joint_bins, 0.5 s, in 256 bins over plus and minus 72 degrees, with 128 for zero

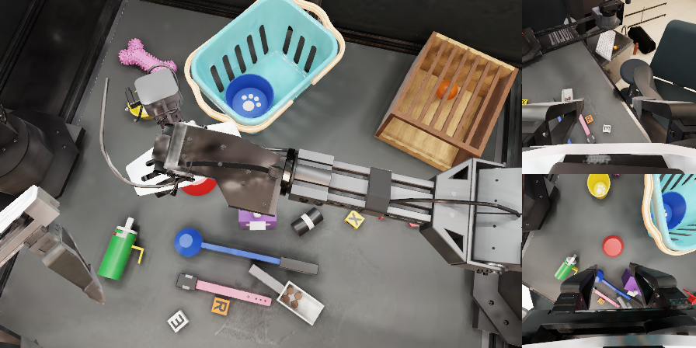R joints 1 42 -43 -13 79 53, 33 123 142, 19 23 -96, 65 -76 -5, 70. L joints -31 -27 24 2 45 -1, -186 141 326, -38 -66 -65, -86 50 0, 70. Camera -115 -29 700, 28 8 -96, 24 -97 -1

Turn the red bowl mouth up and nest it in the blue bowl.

127 133 134 128 120 129 254 128 128 128 128 128 127 252
